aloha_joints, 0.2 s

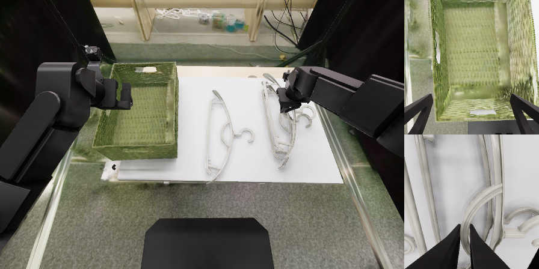R joints -52 28 70 -46 -71 -17 67, 647 -297 59, 0 -1 -100, 0 -100 1, 12. L joints 20 -35 -24 110 29 31 -89, 545 273 231, 44 0 -90, 0 -100 0, 99. Torso joints 80. Base. Camera 216 26 620, 50 -1 -87, -1 -100 0
[0.355, -0.607, -0.424, 1.923, 0.507, 0.539, -1.547, 0.99, -0.907, 0.483, 1.224, -0.811, -1.244, -0.295, 1.166, 0.12, 0.080, 0.000, 0.000, 0.000]

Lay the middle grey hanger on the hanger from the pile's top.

[0.355, -0.607, -0.424, 1.923, 0.507, 0.539, -1.547, 0.99, -0.907, 0.483, 1.223, -0.807, -1.245, -0.295, 1.166, 0.00, 0.080, 0.000, 0.000, 0.000]
